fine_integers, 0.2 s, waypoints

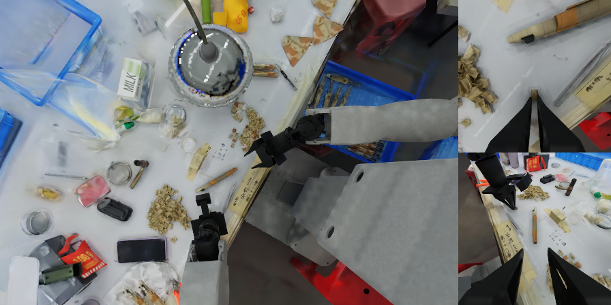R 319 -11 95, 43 70 -57, 86 -51 1, 42. L 343 218 13, 14 -14 -98, -75 -66 -2, 10. Camera 358 54 868, 4 -7 -100, -87 -49 0
31856,-1088,9546,-21209,-12119,-11218,4193,34336,21808,1294,27828,-12686,2921,980

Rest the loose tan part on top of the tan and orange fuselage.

31771,-1366,9640,-21210,-12160,-11166,4278,34257,21073,1091,27685,-12620,3016,397
